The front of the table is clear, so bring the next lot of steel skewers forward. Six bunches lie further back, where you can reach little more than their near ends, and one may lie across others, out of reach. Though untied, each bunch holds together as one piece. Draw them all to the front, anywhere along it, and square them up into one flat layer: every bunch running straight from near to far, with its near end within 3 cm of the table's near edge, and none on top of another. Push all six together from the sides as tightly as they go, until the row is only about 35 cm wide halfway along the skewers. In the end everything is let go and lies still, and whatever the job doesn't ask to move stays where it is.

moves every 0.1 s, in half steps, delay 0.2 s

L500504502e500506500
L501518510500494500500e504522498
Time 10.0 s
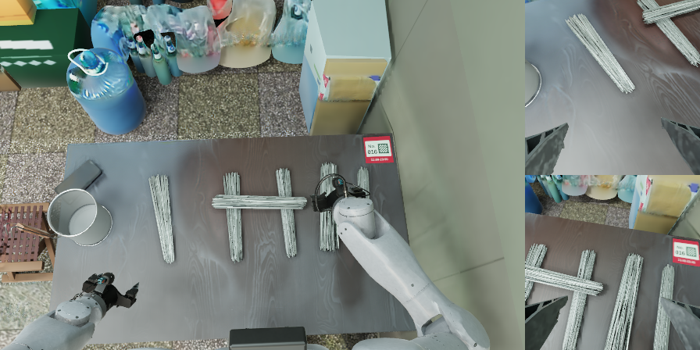C570 R550816355491583555598498520082e602760255 L404844295519583553595498468083e386719232

L503536522502486502500e508546496
L512552531502480502500e514566495
L524566535500476500500e522584499
L537576544500474500500e534598504
L555584549498474498500e547610511
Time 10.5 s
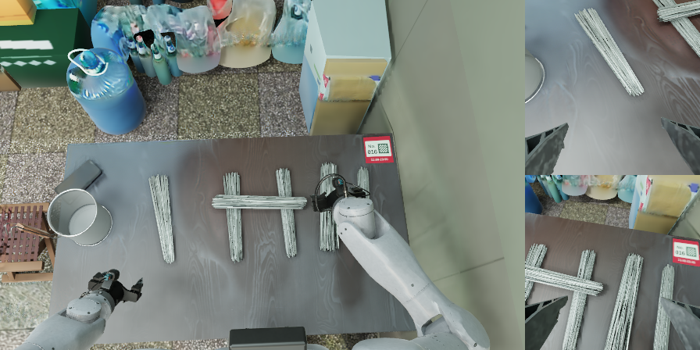C570 R550816355491583555598498520082e602760255 L404853299512583555598500479083e389729231

L577588554496474496500e561614521
L597586559494474496500e574612532
L622578559492478496500e586606541
L641568558490482497500e597596549
L655554557490486497500e605582556
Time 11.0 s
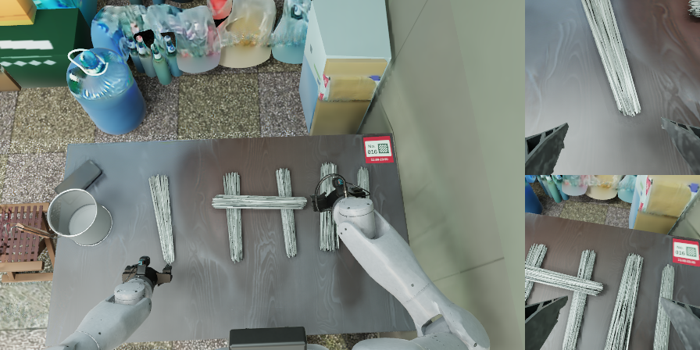C570 R550816355491583555598498520082e602760255 L421874311499585552600500502083e402755236

L663536557488492495500e607566558
L661520551488496497500e605550558
L649506548490498499500e601536554
L638498536492502498500e591524547
L616490530494502498500e574514538
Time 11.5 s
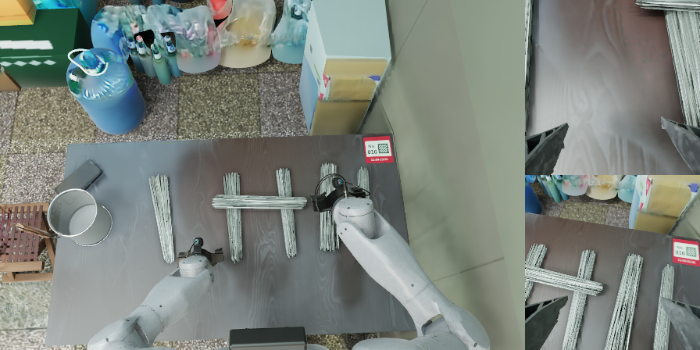C570 R550816355491583555598498520082e602760255 L458885324495591542599500511083e427773249

L585490521494502498500e556506529
L551492513e533502518
L518496505e512500507
hold
hold
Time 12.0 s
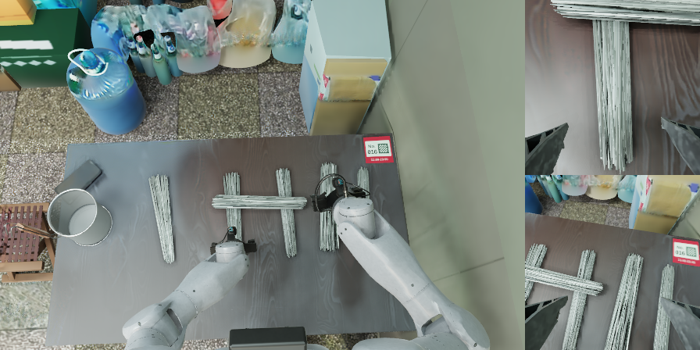C570 R550816355491583555598498520082e602760255 L480883329497593538599499510083e442776256

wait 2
R498508500e498502500
R494532498496504502500e488510503
R484566493490508507500e476518507
R473596489486510507500e465526512
R465618482484510507500e455532515
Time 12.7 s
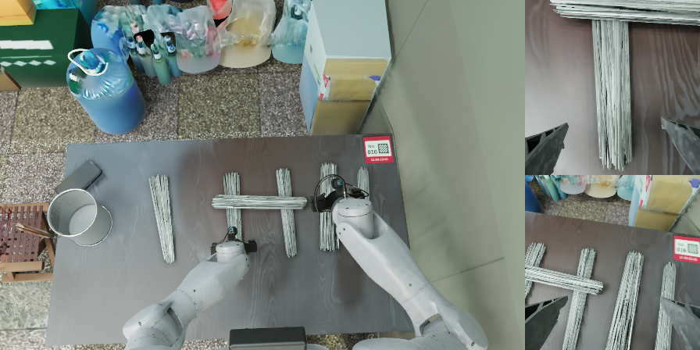C570 R549821355491584554598499518082e600761255 L480883329497593537599500510083e443776257

R454630473484510507500e447534515
R448638463484508505500e439534515
R441638455484506501500e433534518
R441632451486504499500e429530518
R441618449490500497500e431526518
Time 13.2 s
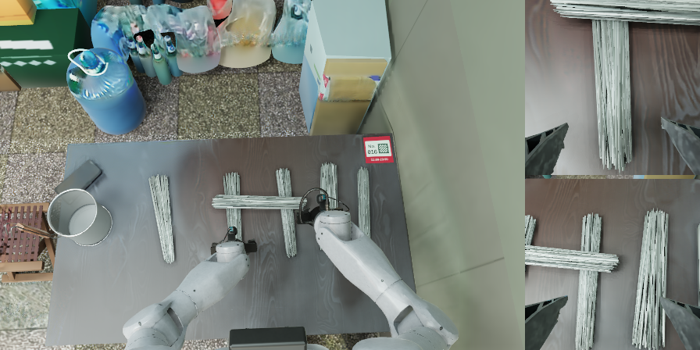C570 R540852348492589544599505509082e588769258 L480883329497593537599500510083e443776257

R447602451492498494500e435520516
R454582459496496494500e441516513
R462562468498496494500e449512511
R473544475e460508508
R481524487e476504505
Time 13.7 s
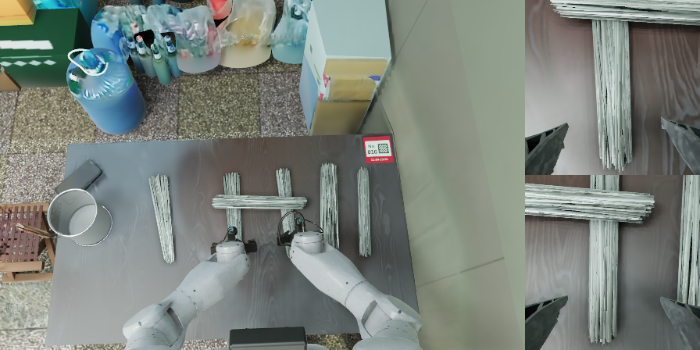C570 R529879336496593538600501508082e573774262 L480883329497593537599500510083e443776257

R492508496e490500503
hold
hold
hold
hold
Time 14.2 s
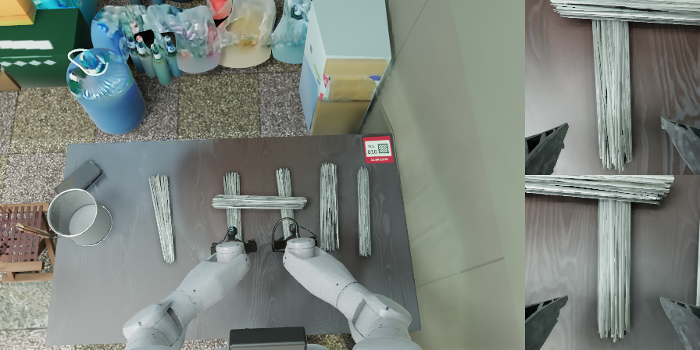C570 R526884334496593537600500509082e568775263 L480883329497593537599500510083e443776257

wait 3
R500510500500498498482 L500510500500500500485
R500518500500498498482 L500518500500500500485
R500518500500500500490 L500518502500502502491
R500516500 L500514502
R500514500 L502514502
R500514500 L502514502
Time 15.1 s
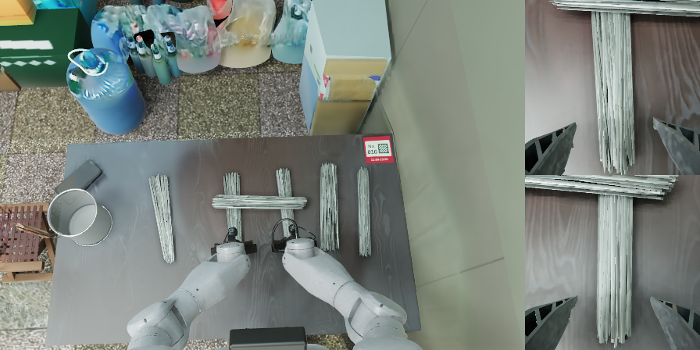C570 R526887334496593537600500510064e566775264 L480887329496593537600500510068e445776258

R500512502 L502512502
R500512500 L500510502
R500510500 L500510502
R500510500 L500508502
R500506502 L502506502
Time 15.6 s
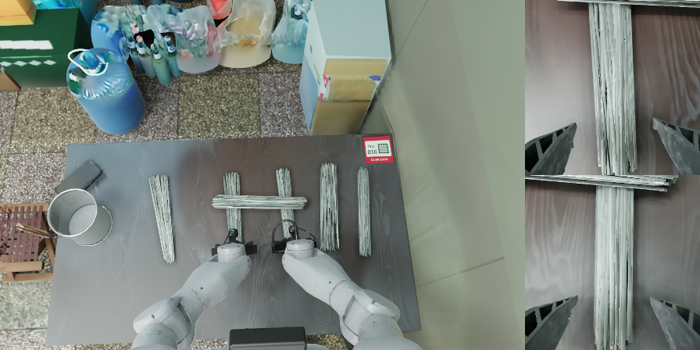C570 R526890334496593537600500510064e563775265 L480890329496593537600500510068e448776259

R500506500 L502506502
R500506500 L500506504
R500506500 L500504504
R498506502 L500504502
R498506500 L502504502
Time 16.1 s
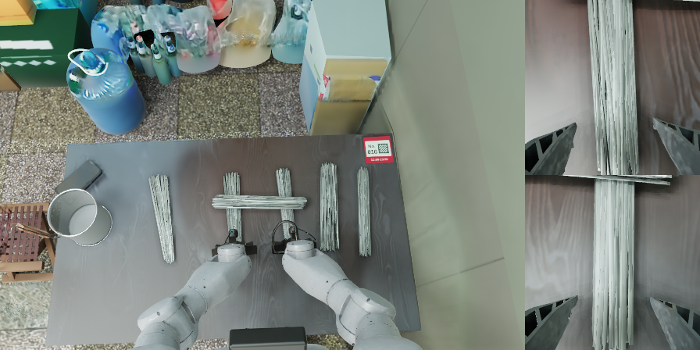C570 R526892334496593537600500510064e560775266 L480892329496593537600500510068e450775260

R500504500 L502506502
R500504500 L502504502
R500506502 L500504502
R500506500 L500504502
R500504500 L500504502
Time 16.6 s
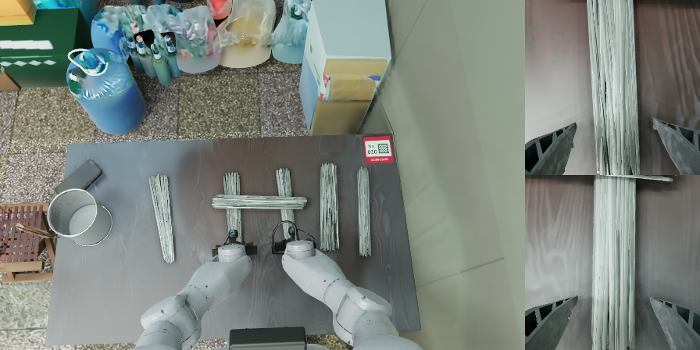C570 R526893334496593537600500510064e558775267 L480893329496593537600500510068e452775261

R500506500 L502506502
R500506500 L502506504
R500504500 L502504502
hold
hold
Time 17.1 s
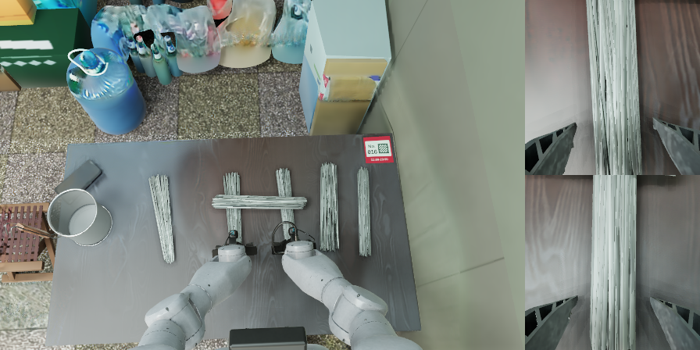C570 R526895334496593537600500510064e556775267 L480895329496593537600500510068e454775262

hold
hold
hold
R500500500500500500460 L500500502502500498460
R500500500500500500460 L500500500500500498460
R500500500500500500460 L496500498500500500460
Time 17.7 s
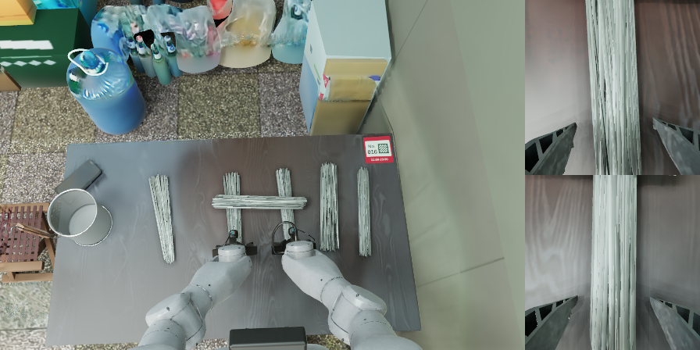C570 R526895334496593537600500510057e556775268 L480895329496593537600500510061e454775262

R500500500500500500460 L498500498500500500460
R500500500500500500460 L498502498500500500460
R500500500500500500460 L498500500500500500460
R499498490 L499498490
R499494482498500500490 L499494482
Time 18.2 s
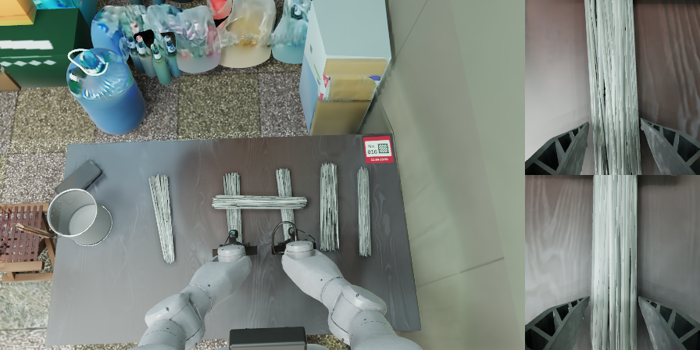C570 R526895334496593537600500510043e556775267 L480895329497593537600500509046e454775262

R500496472 L503496476498500500490
R502500470498502500490 L505498474496500498490
R504502466496502498490 L506498472
R502500466 L504498472
R502502466496502500490 L504498472498502498490
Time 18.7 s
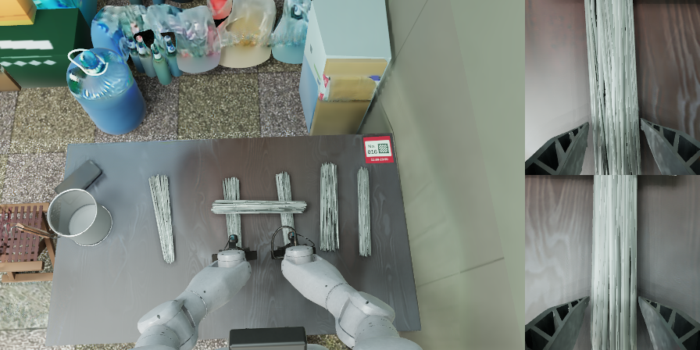C570 R526894329497593536600500509043e561776264 L480894324496593536600500509046e450776258

R502502466 L504498472
R502502466496502500490 L504498472496502500490
R502502472 L505500476
R502500472496502500490 L505500476
R502500468 L504500472498502498490
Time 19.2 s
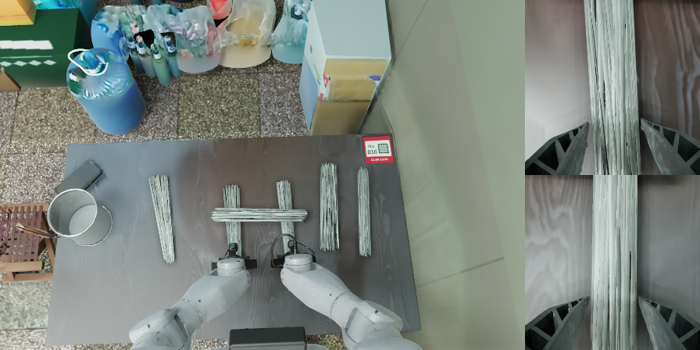C570 R526894322497594534600500508043e565777259 L480894317497594534600501508046e445777253

R502502466496502500490 L504500470
R502502466 L504500472498502498490
R502502466496502500490 L506500470496500498490
R502502466494502500490 L506498470
R502502466 L506498470498502498490
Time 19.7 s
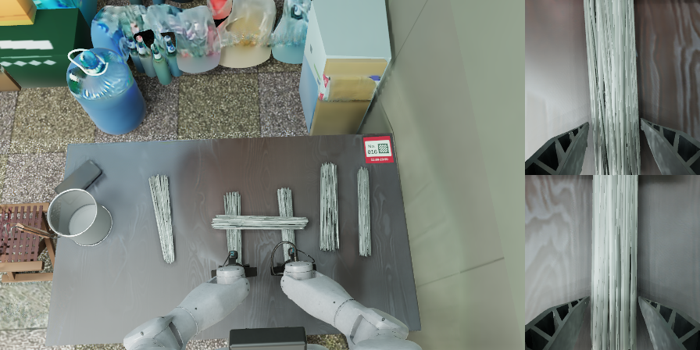C570 R526894315498595532600500507043e568778255 L480894310497595532600500507046e442778249

R502502470 L505500476
R502502470496500498490 L505500478498502500490
R502500468 L507498476
R500500466496502500490 L506498472498502498490
R500502464 L506500470496502498490
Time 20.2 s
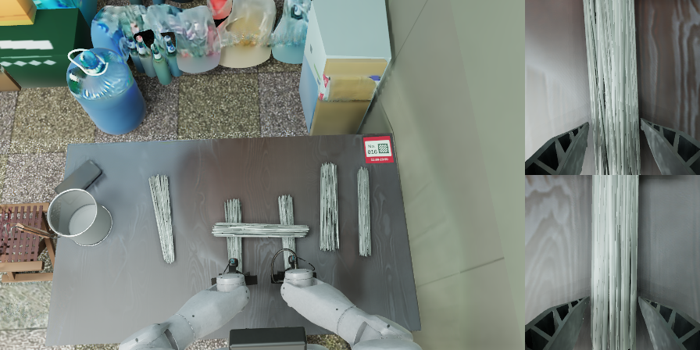C570 R526894308498596529600500507043e570778251 L481894304498595531600500507046e440778246

R500502466496502500490 L504500470
R502502466 L506500470
R502500466496502500490 L506500468498502500490
R502500470 L505498476
R502500470496500500490 L505498476498502498490
